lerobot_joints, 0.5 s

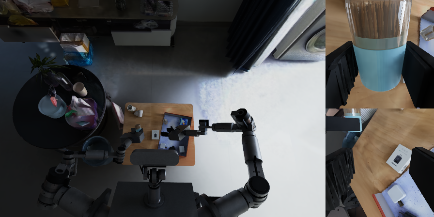R joints 22 58 -29 -70 58 -5 62, 387 -55 190, 17 75 -64, 59 -60 -54, 58. L joints 17 63 -14 -84 10 59 -112, 405 142 135, 58 -24 -78, 0 -96 29, 41. Camera 63 -20 1529, 35 -1 -94, 2 -100 1
{"right_j1.pos": 22.3, "right_j2.pos": 57.7, "right_j3.pos": -29.3, "right_j4.pos": -69.5, "right_j5.pos": 58.1, "right_j6.pos": -5.1, "right_j7.pos": 62.2, "right_grip.pos": 80, "left_j1.pos": 16.6, "left_j2.pos": 62.7, "left_j3.pos": -13.9, "left_j4.pos": -84.1, "left_j5.pos": 9.5, "left_j6.pos": 59.2, "left_j7.pos": -111.8, "left_grip.pos": 57}

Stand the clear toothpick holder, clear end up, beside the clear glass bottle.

{"right_j1.pos": 23.6, "right_j2.pos": 59.1, "right_j3.pos": -32.9, "right_j4.pos": -68.6, "right_j5.pos": 58.4, "right_j6.pos": -8.0, "right_j7.pos": 65.6, "right_grip.pos": 80, "left_j1.pos": 16.9, "left_j2.pos": 60.9, "left_j3.pos": -12.2, "left_j4.pos": -85.2, "left_j5.pos": 13.2, "left_j6.pos": 56.4, "left_j7.pos": -109.9, "left_grip.pos": 0}
